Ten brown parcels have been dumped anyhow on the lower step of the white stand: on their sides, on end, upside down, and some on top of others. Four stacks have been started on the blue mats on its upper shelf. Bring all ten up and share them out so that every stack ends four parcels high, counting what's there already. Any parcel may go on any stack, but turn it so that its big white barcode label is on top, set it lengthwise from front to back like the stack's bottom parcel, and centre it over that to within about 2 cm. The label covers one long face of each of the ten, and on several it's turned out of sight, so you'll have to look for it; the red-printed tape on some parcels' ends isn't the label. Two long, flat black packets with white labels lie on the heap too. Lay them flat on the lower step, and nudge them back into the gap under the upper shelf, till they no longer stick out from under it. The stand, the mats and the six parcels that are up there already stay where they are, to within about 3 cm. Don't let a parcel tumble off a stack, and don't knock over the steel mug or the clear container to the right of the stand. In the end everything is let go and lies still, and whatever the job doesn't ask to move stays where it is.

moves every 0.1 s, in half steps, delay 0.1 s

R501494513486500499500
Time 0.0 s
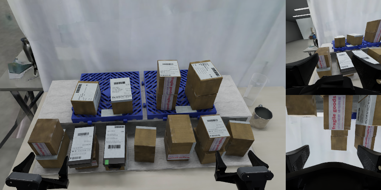C545 R573656337498512599400499498100 L427655330507506600599511493099

R498486526470500498500
R500480542461500496500
R500478552456500496500
R498488560456500496500
R499496566459500495500
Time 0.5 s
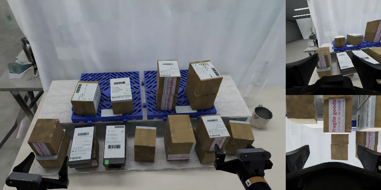C545 R573654345498538593400499499100 L427655330507506600599511493099

R496492566478498489500
R493486564495494484500
R487486562513490485500
R484484560524488488500
R483484547525488493500
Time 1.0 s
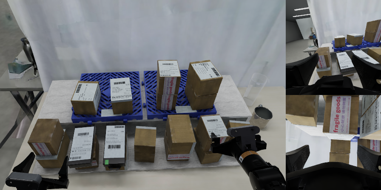C545 R572654357499543590400507495100 L427655330507506600599511493099

R484500535516490502500
R490510527508494506500
R492512524505496511500
R493512520503496510500
R494510518503496510500
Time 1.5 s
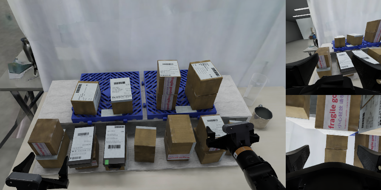C545 R570655363494537593400505492100 L427655330507506600599511493099

R494510515503494507500
R492510514503494507500
R491510513503494507500
R493508510
R495504506
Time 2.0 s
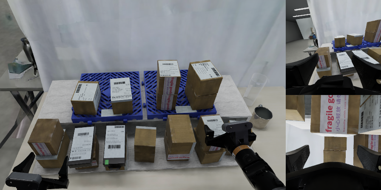C545 R569657365490535593401501489100 L427655330507506600599511493099

R498502503
hold
hold
hold
hold
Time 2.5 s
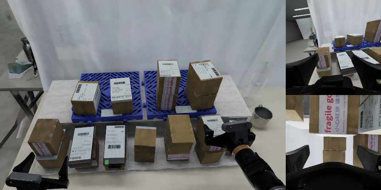C545 R569657366490535593401500489100 L427655330507506600599511493099

hold
hold
hold
R500524503493500500500
R500548507487500498500
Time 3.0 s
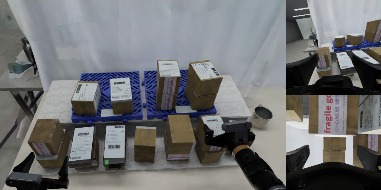C545 R568658366489536593401499489100 L427655330507506600599511493099

R499560509484502498500
R499556509487502498500
R497544508488500499500
R496526505494500498500
R495520504496498499500
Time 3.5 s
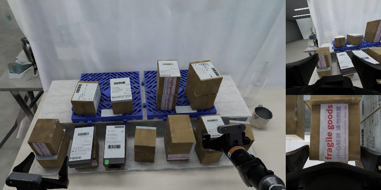C545 R569670367491546588401499490100 L427655330507506600599511493099

R495518504
R496518505496498499500
R498516503
R498516503496500499500
R498514503
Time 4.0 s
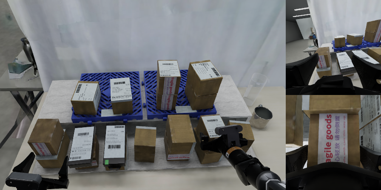C545 R569674368490549587401499489100 L427655330507506600599511493099

R498516503497500498500
R496510502
R496504502
hold
hold
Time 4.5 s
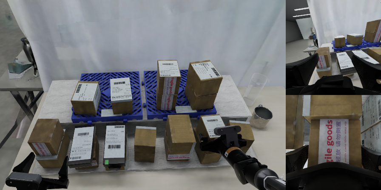C545 R569676368491551586401499490100 L427655330507506600599511493099

hold
R497498500
R497500500
hold
hold
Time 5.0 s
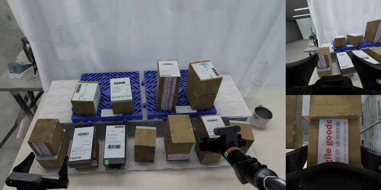C545 R568676368491550586401500489100 L427655330507506600599511493099

hold
hold
R500500500499500502460 L500496507492500501500
R500500500499500502460 L501494513482500502500
R500500500500500500475 L500490520476500502500
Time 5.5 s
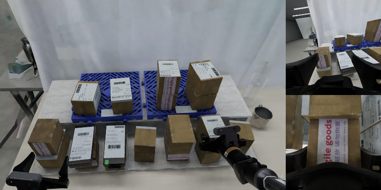C545 R568676368491550586401500489078 L428655331507510599599511492099

R500500500500500500483 L501488523474500501500
R500500500500500500484 L501490526474500501500
R500500500500500500484 L502492528473500503500
R501480496499500502484 L502494531473500503500
R501462491 L501496533472500502500
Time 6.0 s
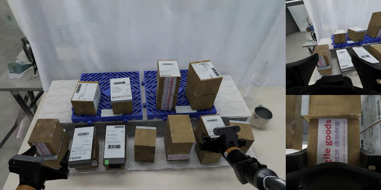C545 R568676368490551586401499489076 L428654336507528596599510490099

R501436486502500497490 L500498534473500503500
R502410487507502490490 L500500534474500501500
R501408496514502491490 L501500526482502502500
R492396501517500493490 L497500525488498499500
R483388500516496495490 L494500525
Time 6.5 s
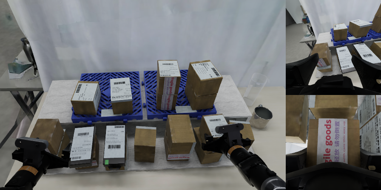C545 R569668364494554584401504490076 L428654342506543590599511488099

R484404501514496498490 L495498521500496497500
R477400498512492501490 L490492525510494497500
R468396497510486507490 L485488531518490496500
R468404497510486507490 L486492527515490496500
R455400497513480507490 L484496525514490495500
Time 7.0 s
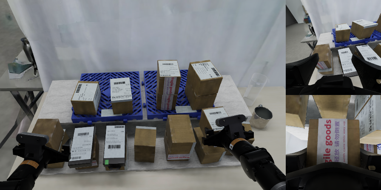C545 R564656362490555583401504486076 L425654346503539592599510493099

R450396498514480505490 L481498523512492497500
R442388498515476503490 L480500525514492498500
R457404498516482505490 L484500518511494498500
R454408499515482503490 L484500518510496500500
R444408499513480502490 L480500520511496498500
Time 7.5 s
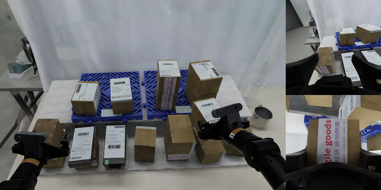C545 R555645361479555581404503473076 L422654350498532595599510499099

R431400500512476501490 L476500522511494498500
R450416504510484503490 L483498517510498497500
R449426505509486501490 L485498517507500497500
R440428508507486500490 L485502517506502495500
R427422509508482499490 L482504519506502495500
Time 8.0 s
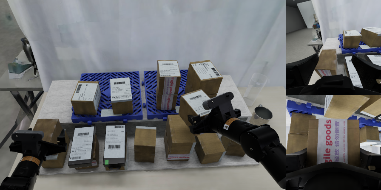C545 R543635361469556577408503460076 L417654354493527596599510504099

R445430507510488500490 L492502514505502496500
R443436511507490500490 L492502514504504495500
R434440516506492499490 L487504515504502495500
R420438519504492498490 L483504517504502491500
R439444515507494500490 L492500514505502494500
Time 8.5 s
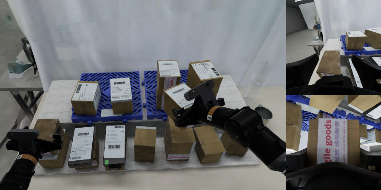C545 R528629363465560572412506453076 L413655356493525597600509505099

R442448519507498500490 L492498514505504494500
R437452526507500500490 L487498515503504492500
R428452532507502500490 L483498517503504492500
R442454525509500501490 L489494515503506492500
R452456525509502501490 L492494514503506492500
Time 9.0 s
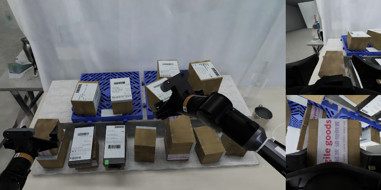C545 R515627368467563570413508452076 L410656358495525597600505504099

R461458524509504504490 L493496513502506494500
R464458523509506504490 L493496513502506494500
R470460521509506504490 L495496511504504495500
R475460517509504504490 L496496509504504495500
R482458514511502505490 L497496508
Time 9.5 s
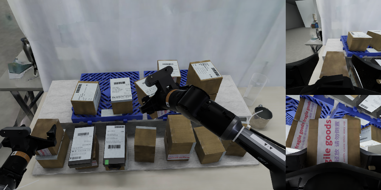C545 R508628372471564571411510455076 L408657360498525597600501501099

R483458513511502505490 L497494508
R486458512511502505490 L497494508502504497500
R485458511511502505490 L497494508
R485458511511502505490 L499494509
R491458509511500505490 L500494507
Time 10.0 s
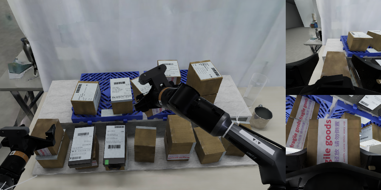C545 R504628374473564572411511457076 L407658360500525597600500500099

R495458506511500505490 L500494507
R500458503510500507490 L501494506
R500456503510500507490 L501494506
R500456503510500507490 L499494504
R500458503510500507490 L499496502
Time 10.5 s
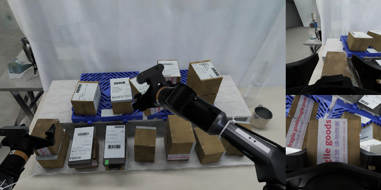C545 R503627374473564572410511457076 L407657361501525597600500499099

R502464501509498504490
R503476500506498502490
R501482498
R501486498
R501490498
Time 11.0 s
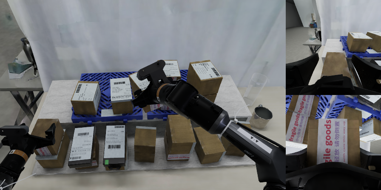C545 R503623375472561574410510457076 L407657361501524597600499499099

R501496498
hold
hold
hold
hold
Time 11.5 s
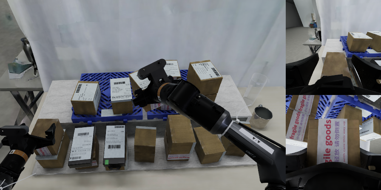C545 R504622375472561574410511457076 L407657361501524597600499499099

R478502516500506500490 L503512500
R458502534502510501490 L503524500
R442508549502516501490 L501532498
R435518559502520501490 L501534496
R448522551499520502490 L501530496
R450522555500522503490 L502530497
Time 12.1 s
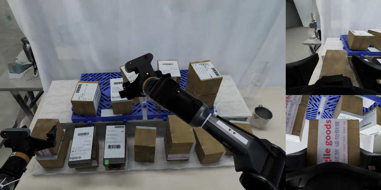C545 R493622384476557578407510464076 L407662361501524597600499499099

R451520558504524505490 L502532497
R458518551504520505490 L502528497
R457522556506522509490 L502530497
R455522559506524512490 L502534497
R465518549505520511490 L504528495
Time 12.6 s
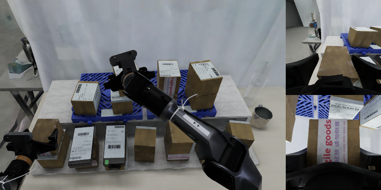C545 R482623395483552583403506477076 L407667361501524597600499499099

R470532545503518510490 L504528495
R475540541500516510490 L502528497
R480540538501516508490 L502528497
R492544529499512504490 L504524495
R502544521497508500490 L504520495
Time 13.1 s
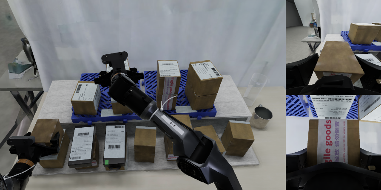C545 R476629403487550586401499485076 L407672362501524597600499499099

R505538516 L504518495
R504536515 L504516495
R507532515 L504514495
R509526514 L504512495
R511518513 L505512494
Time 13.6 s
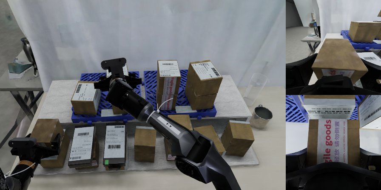C545 R475636404487551585401500485076 L407674362501524597600499499099

R512514514 L505512494
R513512512 L505512494
R513506509 L505510494
R513502509 L504508495
R513498507 L504506495
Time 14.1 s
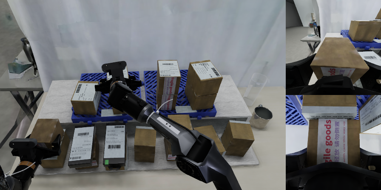C545 R475639405487551585401500485076 L407675362501524597600499499099

R513498507 L504506495
R514498508 L504506495
R513498507 L504504495
R511498505 L502502497
R508498503
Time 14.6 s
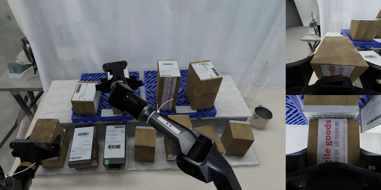C545 R476639406488551585401499486076 L407676361501525597600499500099

R504500501
hold
hold
hold
hold
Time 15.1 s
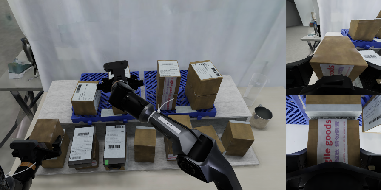C545 R476639406489550586401500487076 L407676361501525597600499499099

hold
R500500500502500501525 L500500500500498500460
R500500500502500501525 L500500500500498500460
R500500500500500500517 L500500500500498500474
R500516500 L498500499500498500481
R497530500494502495500 L498500499500500500482
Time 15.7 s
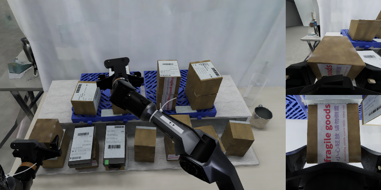C545 R477634406487547587401498486099 L408676361501524597600498500077

R497530500494502495500 L498500499500500500483
R498528499494502495500
R498520499
R498510499
R500494490
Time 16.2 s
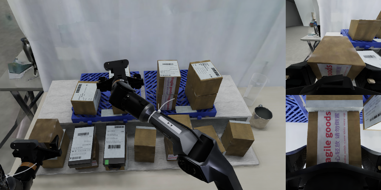C545 R477638406489549586401499488099 L408676361501524597600498500077

R502480480
R505468469 L502478497501500498490
R508454459 L505458494
R512448449501496498500 L514432495507500490490
R517448443 L523410499517498483490
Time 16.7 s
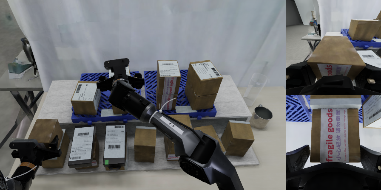C545 R478632402489549586401499488099 L409673359500527596600497500077

R516462455 L518416506521498485490
R527468453500496493500 L527412510527500480490
R542472449501494488500 L535406513532500473490
R536478460501494488500 L528416513528500476490
R544478460504492491500 L529414511529500469490
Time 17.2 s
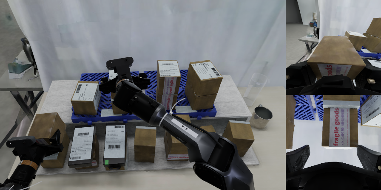C545 R484626392489551585401503485099 L415661358502517599599483501077

R551482460504490491500 L533410512530502465490
R563486457507488490500 L542402513534506460490
R565484458509486494500 L544398514534506456490
R571486460512486497500 L544398514533508455490
R573486464511486498500 L542398513531508453490
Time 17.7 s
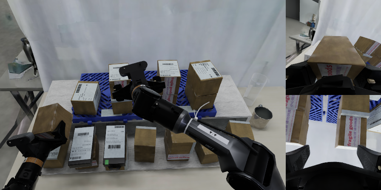C545 R496625383486551585403510478099 L424651359508503600591459494077

R578486467513488502500 L542400513530510452490
R581486467512488504500 L542404513528512451490
R555488478510492503500 L527420510523508465490
R555488478511492505500 L529420508521508464490
R562488476513492507500 L535414510523510462490
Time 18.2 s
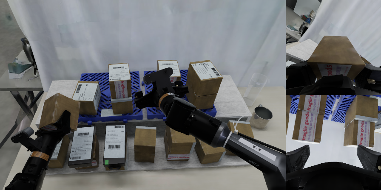C545 R510623377480546586404510473099 L431642361512493599576436486077

R551490480511494505500 L529422508521508468490
R557488479513494507500 L530420509520510465490
R565490475514494505500 L533418512518512461490
R551494480511496505500 L527426510518510468490
R555494478514496505500 L531426512516510465490
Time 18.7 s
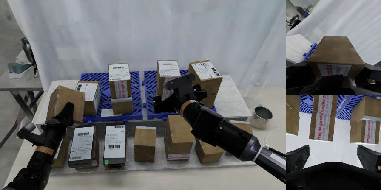C545 R523622372476540589405508471099 L438633363516484597558422478077

R564498477514496505500 L537428514514510461490
R552498479512496504500 L531434512515508466490
R555502478512498504500 L529432514511508464490
R562508476515500503500 L534430517512510459490
R551508480512500501500 L529432514513508465490
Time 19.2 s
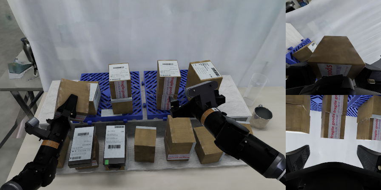C545 R536622368476532591404507472099 L445627365518480596539411475077

R551514480512500501500 L533434516511510464490
R557522479512502501500 L535428516512510459490
R546522481510500500500 L529432514512508467490
R545532483507502497500 L533430516511508464490
R549542484505502496500 L536428519509508460490
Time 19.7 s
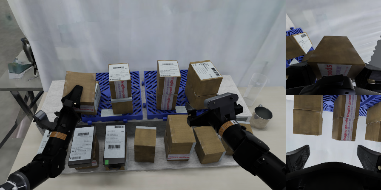C545 R548626365479527594403507476099 L451622368518478596517405475077

R538536485505502496500 L531434515510506465490
R534546487502502497500 L533434516510506463490
R534556487498502499500 L538432520508506459490
R527548490 L533438516509506464490
R524554490495500496500 L534436517508504461490
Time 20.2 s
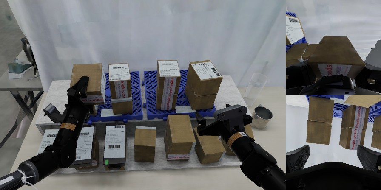C545 R558636363484528595403511480099 L459616373518476595493403477077

R523564492492502497500 L539434521506506457490
R517554493494500498500 L533438516507504466490
R517560493490500500500 L536438519507504463490
R516570495488500499500 L542438523505504459490
R512558494490500500500 L534444517506502465490
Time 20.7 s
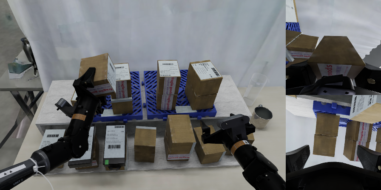C545 R563647362487533594402511483099 L468612377516476596471406482077

R511568495486498499500 L538444520505502462490
R511578498482498502500 L542442523503504458490
R507566497484498501500 L536446519506502465490
R505572496482498504500 L540448519503502462490
R507580497479498505500 L550448524502504460490
